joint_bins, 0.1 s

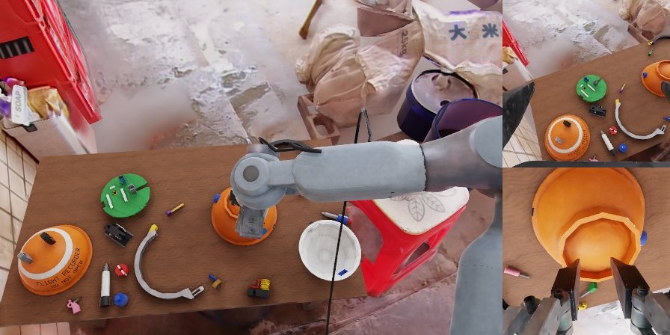R joints -140 -68 101 107 -8 -8 -69, 449 14 597, 30 6 -95, 18 98 12, 28. L joints 36 82 28 -104 -118 5 72, 297 462 1017, 75 -27 -60, -36 -93 -2, 101. Camera 103 31 1381, 50 -4 -87, -8 -100 0

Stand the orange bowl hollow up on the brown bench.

130 121 125 122 129 132 129 70 128 128 128 128 128 128 128 255
